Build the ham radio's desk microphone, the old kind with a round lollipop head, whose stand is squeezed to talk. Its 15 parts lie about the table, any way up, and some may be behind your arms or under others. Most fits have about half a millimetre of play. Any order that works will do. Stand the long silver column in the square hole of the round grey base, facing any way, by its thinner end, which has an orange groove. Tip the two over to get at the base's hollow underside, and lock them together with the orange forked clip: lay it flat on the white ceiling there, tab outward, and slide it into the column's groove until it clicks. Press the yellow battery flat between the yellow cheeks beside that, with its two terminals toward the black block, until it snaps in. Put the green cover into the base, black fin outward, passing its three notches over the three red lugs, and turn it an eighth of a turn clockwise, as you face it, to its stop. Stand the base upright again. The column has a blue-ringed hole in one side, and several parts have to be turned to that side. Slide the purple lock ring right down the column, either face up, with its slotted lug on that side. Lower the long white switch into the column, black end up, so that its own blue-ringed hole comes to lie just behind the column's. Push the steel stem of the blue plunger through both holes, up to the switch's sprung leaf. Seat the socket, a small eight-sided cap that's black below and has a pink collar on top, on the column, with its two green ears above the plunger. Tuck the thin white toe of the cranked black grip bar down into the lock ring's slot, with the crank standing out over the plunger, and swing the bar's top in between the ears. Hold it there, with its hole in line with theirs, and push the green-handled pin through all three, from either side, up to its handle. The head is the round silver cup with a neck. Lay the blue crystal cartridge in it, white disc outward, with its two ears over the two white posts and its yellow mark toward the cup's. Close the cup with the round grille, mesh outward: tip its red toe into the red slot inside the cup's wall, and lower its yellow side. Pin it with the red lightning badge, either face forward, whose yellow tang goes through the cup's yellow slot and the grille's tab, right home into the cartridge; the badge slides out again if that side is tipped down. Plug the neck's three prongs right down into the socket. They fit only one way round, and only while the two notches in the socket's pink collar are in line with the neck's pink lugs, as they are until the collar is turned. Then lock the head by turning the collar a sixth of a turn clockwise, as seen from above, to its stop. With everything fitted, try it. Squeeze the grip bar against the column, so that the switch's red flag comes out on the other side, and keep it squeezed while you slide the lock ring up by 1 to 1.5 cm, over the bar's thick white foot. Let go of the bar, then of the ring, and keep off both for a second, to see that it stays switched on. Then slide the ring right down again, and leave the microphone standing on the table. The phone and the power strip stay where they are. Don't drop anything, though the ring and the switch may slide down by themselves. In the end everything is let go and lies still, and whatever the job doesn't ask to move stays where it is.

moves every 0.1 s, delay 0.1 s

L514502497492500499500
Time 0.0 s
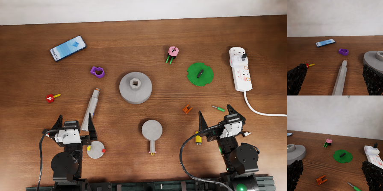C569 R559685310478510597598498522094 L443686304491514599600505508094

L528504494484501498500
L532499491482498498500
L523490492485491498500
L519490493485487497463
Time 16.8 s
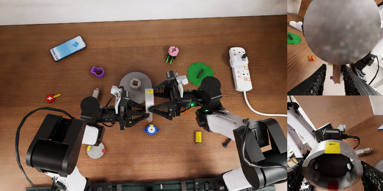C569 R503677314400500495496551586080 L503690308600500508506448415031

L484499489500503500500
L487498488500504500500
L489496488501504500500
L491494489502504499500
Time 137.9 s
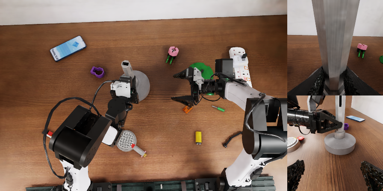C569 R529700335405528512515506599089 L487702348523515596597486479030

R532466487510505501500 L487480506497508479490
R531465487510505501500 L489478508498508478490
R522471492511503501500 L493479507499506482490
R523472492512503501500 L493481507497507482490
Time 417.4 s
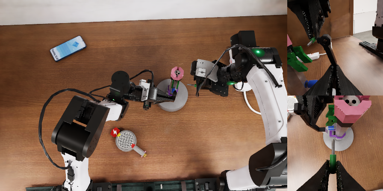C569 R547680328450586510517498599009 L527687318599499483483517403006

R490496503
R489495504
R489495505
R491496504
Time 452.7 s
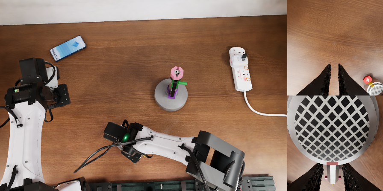C569 R495726280501600500559500581024 L429686319494594533597499523015

R499499500500500500490
R499499500500500500490
R499499501500500500490
R498499501
R498499501
R498499501
R498499501
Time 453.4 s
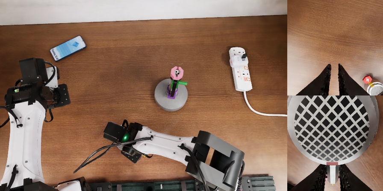C569 R495726280501600500559500581018 L429686319494594533597499523015

hold
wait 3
R497485504501501504490
R495471507502501506490
R491457511502502509490
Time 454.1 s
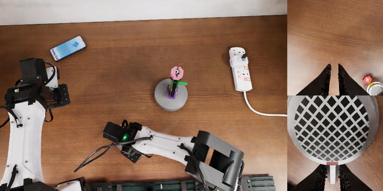C569 R495725280502600499559499581018 L429686319494594533597499523015

R489458512503502511490
R497455513501504516490
R512456511497506517490
R514465507496505514490
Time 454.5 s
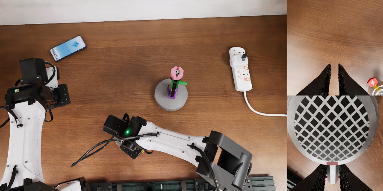C569 R494716284494600500561504579018 L429686319494594533597499523015

R514466507496504516490
R512467507495503519490
R513461510496504524490
R510456515498504527490
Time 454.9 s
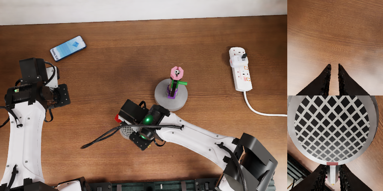C569 R499707289480598496566516573018 L429686319494594533597499523015

R509456514499502528490
R508459512499501529490
R508460511501500529490
R508459510503499529490
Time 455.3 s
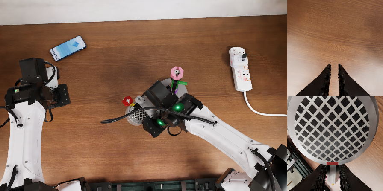C569 R504696297456590499566533568018 L429686319494594533597499523015

R506462507504497527490 L515499498504503500500
R504465504504496524490 L530499496508507499500
R503468502504495522490 L543500491509509498500
R501475498504495517490 L535501487505506498500
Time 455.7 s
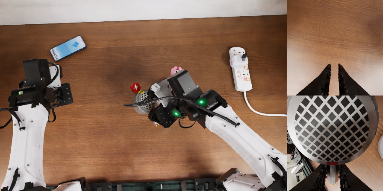C569 R507688304438578503559545567018 L433685321494592540598498518015

R502473500506495518490 L535500490507506497500
R503470502507495520490 L538501493509506497500
R505469504508496520490 L541500492509507497500
R505467504509495521490 L541499492509506497540
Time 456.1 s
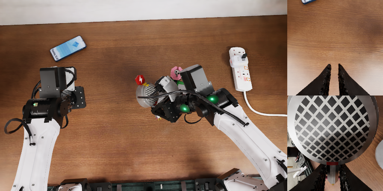C569 R509683308427569507553550569018 L445683321500586550599495509015

R505466503510495521490 L542499493510506497540
R505468502510495520490 L539501492509506498540
R505470502511494519490 L538501492509505498535
R506472503511493519490 L537501492510505498523
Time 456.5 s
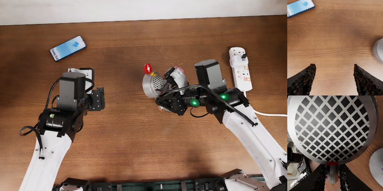C569 R512676314418555513546551573018 L459680322508578562600491498073

R506474503510493518490 L535502492509505499507
R506474502511493517490 L535502492509505499500
R506474501512492516490 L536502493510505499500
R507476500512493515490 L534502493509505500500
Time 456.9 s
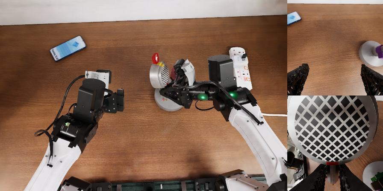C569 R515670321411541519538547579018 L474677323517568571599490487088

R507477501513492515490 L533505493508505501500
R507479501512492514490 L534508494509505501500
R508481501511492512490 L533513494507505502500
R508483501511492511490 L533516494506505503500
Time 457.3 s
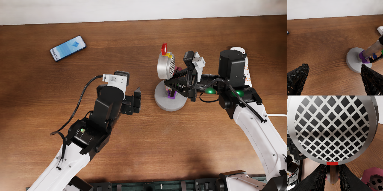C569 R518663326406526522531538587018 L488673324526555579597489476088

R509483502513492510490 L534513495508505503500
R509484501512492509490 L533510494508505502500
R509485501512492508490 L532511494508505503500
R509485502513492507490 L533511494509506504500
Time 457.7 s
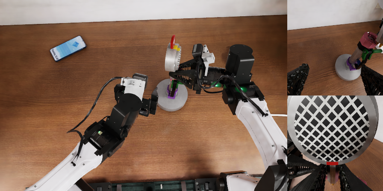C569 R521657332404514523526524594018 L502671325533543584594489468088

R509485502513493506490 L532512494509506505500
R509489502511493505490 L529512494509506506500
R508492502510494504490 L525512494508506506500
R507496501508494503490 L521512494506505506500
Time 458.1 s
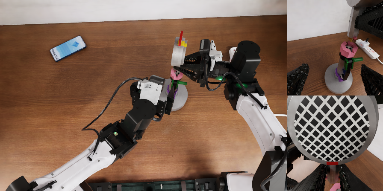C569 R524654336402505521521507597018 L515668326540530586591492460088

R506497500506495502490 L517513493505504506500
R505497499504496501490 L515511494504504505500
R504495498503497501490 L510511494503503505500
R503496496503497501490 L505512494501502505500
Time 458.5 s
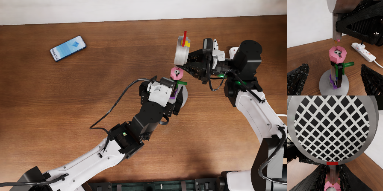C569 R525655338402502518518501598018 L521667326544524587590496456088

R502498495502498501490 L502512494500501504500
R502502494 L501511494499501504500
R502506494 L501511494499501504500
R502510493497499500490 L501512494499501504500
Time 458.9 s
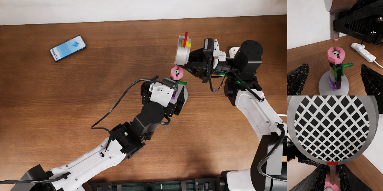C569 R526654339402501517517496598018 L522667326544523587589497455088

R502512493496499500490 L501512494499501504500
R502509494 L500511495498501503500
R502506494 L498510496498500503500
R502504494 L498508497
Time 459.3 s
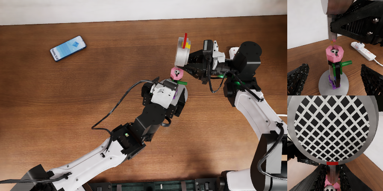C569 R526656339402501517517498598018 L522669325544524586589498455088

R502504494 L499504498
R502504494
R501504494
R501502494
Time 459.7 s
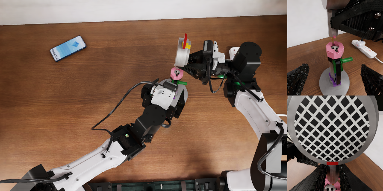C569 R526657338401502517517499599018 L522670324544526586589499455088

R500499495
R500497497
R500496498
R500496498
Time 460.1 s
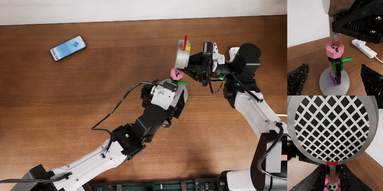C569 R526658337401502516516501599018 L522670324544526586589500455088

R500496498
R500496498
R500496499
R500497499
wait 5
R500502500
R500505500
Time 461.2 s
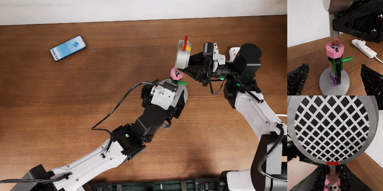C569 R526657337401501516516499599018 L522670324544526586589500455088

R500507500
R501509501
R501510501
R500511502
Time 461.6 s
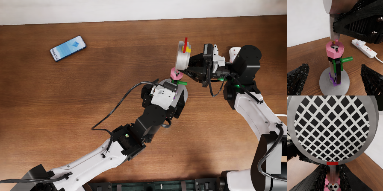C569 R526658337401501516516498599018 L522670324544526586589500455088

R500513502
R500514502
R500514503497499500490
R500512504496500500490
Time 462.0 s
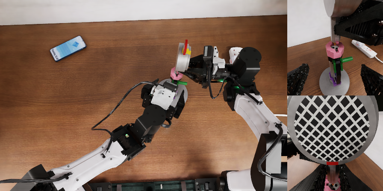C569 R526659336401501516516496599018 L522670324544526586589500455088

R500511504496500500490
R500511505497500500490
R500511505497500500490
R500511505496500500490
R500510504497500500490
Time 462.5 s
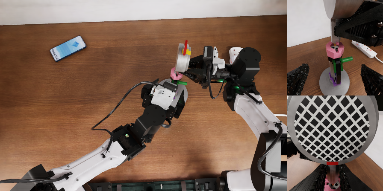C569 R526660336401501516516497599018 L522670324544526586589500455088

R500506502
R500503501
hold
hold
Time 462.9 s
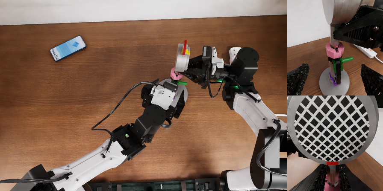C569 R526662337401501516516499599018 L522670324544526586589500455088

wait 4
R500500499499499500490
R500501499
R500502500
R500503500
R500504501498500500490
R500503501
R500504501
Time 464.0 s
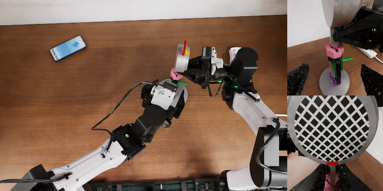C569 R526663337401501516516500599018 L522670324544526586589500455088

R500504501498500500490
R500505501
R500503501
R500502500
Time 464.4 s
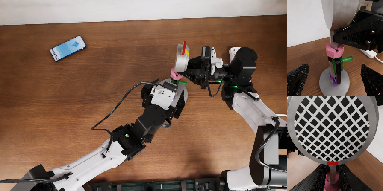C569 R526664337401502515515501599018 L522670324544526586589500455088

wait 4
R500503500501500500490
R500506500502499500490
R500506500
R500504500
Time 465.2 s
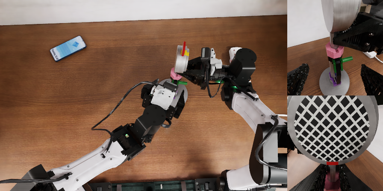C569 R526665337401502515515501599018 L522670324544526586589500455088

hold
hold
hold
hold
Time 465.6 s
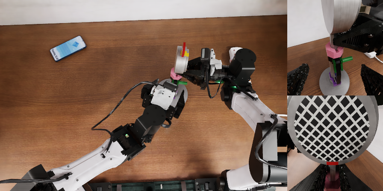C569 R526665337401501515515500599018 L522670324544526586589500455088

hold
hold
hold
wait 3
R500492501503500500524
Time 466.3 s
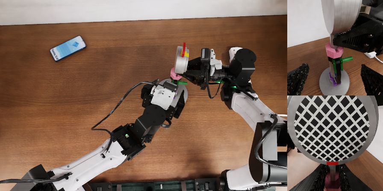C569 R526665337401501514514500599018 L522670324544526586589500455088

R500483502506500500524
R506486501505500500516
R512488500504500500500
R515491498503500500500
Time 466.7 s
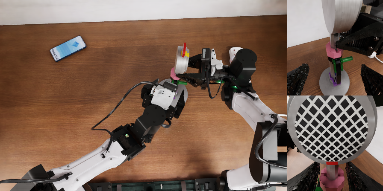C569 R528665338401501515515499599041 L522670324544526586589500455088

R513493496502499500500
R509494495
R507494494501498500500
R507495494
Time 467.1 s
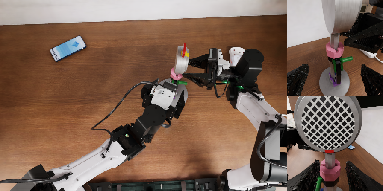C569 R532666338401501516516499599041 L522670324544526586589500455088

R507495494501498500500
R507494494
R505494495
R503492495503498499500
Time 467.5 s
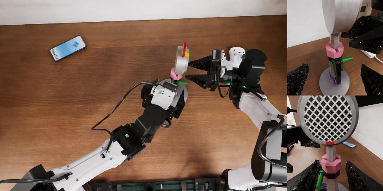C569 R535668337401501516516503599041 L522670324544526586589500455088

R500490496504498499500
R500487497506499499500
R500484499508499499500
R500482499508499499500
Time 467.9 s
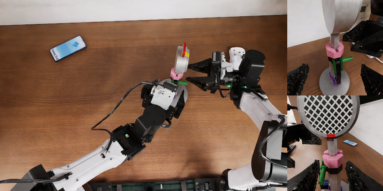C569 R535670336401501515515505599041 L522670324544526586589500455088

R499484499505499499500
R499490499
R500496500
hold
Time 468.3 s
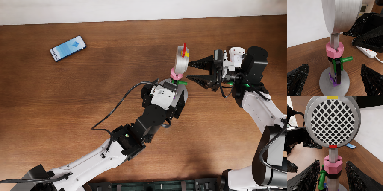C569 R535665336401501515515500599041 L522670324544526586589500455088

hold
hold
hold
hold
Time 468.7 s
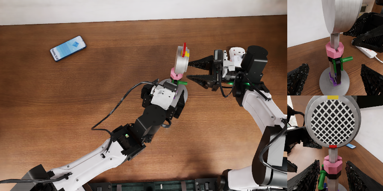C569 R535665336401501515515500599041 L522670324544526586589500455088

hold
hold
hold
hold
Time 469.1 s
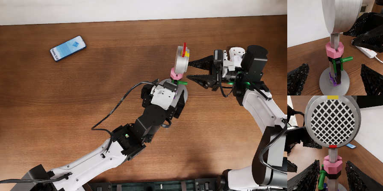C569 R535665336401502515515500599041 L522670324544526586589500455088

hold
hold
R507506498496507498500
R514512495492514496500
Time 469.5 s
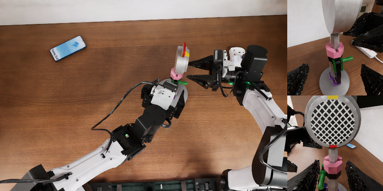C569 R535665336401502515515500599041 L522670324544526586589500455088

R520517495490520494500
R521524497488523493500
R522526501487525492500 L503493504504494498470
R523525502486526493500 L506486507507488497470
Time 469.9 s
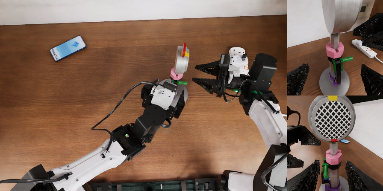C569 R541666333405508531531504595041 L522670324544525586589500455081

R525524503486527493500 L508489511509482496486
R526524503485527493500 L507501516509478498500
R527526503484527493500 L504519517508476499500
R528526503485527493500 L503529516508475500500
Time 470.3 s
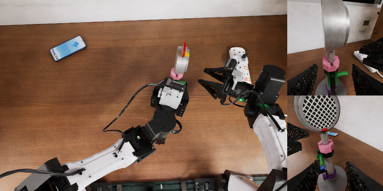C569 R548668333416518551553508584041 L527664326533511594594496467059

R529527502486528493500 L498527512504481503500
R529527502485528494500 L495521507500487505500
R528528501485528494500 L494508505500493503500
R527528501485527494500 L498505504500496502500
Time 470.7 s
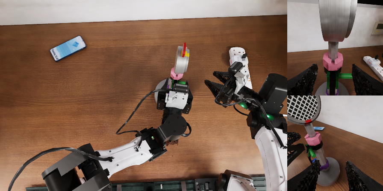C569 R555671332432529568572510568041 L527670329517506598599497483059

R529529500485528494500 L500506503500498502500
R531529499485528494500 L501506503
R532525500486529494500 L502507502
R531521501487529494500 L502506501
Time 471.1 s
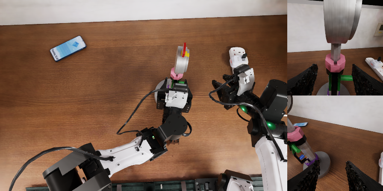C569 R563674332453541579588510547041 L527670330515506599599498486059

R532522500487529494500 L501504501
R533521499487529494500
R532521499488528494500
R529519500490525495500
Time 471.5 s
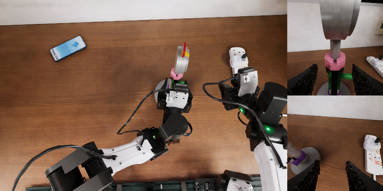C569 R570678331476553582597508523041 L527671330514506599599499486059

R526516500491522495500
R520513500493517497500
R517510500494515497500
R515509500495513497500
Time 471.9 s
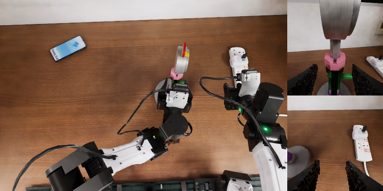C569 R576682330492559580600504506041 L527671330514506599599499486059

R514509499495513497500
R514509499495513498500
R514509499495512498500
R513508499496512498500
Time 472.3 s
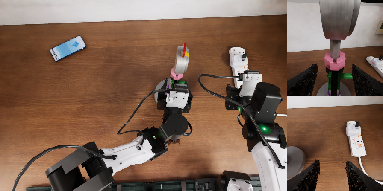C569 R579683329501562578600502497041 L527671330514506599599499486059

R510507500496509498500
R507507501497507499500
R505506501498505499500
R504505502498504499500
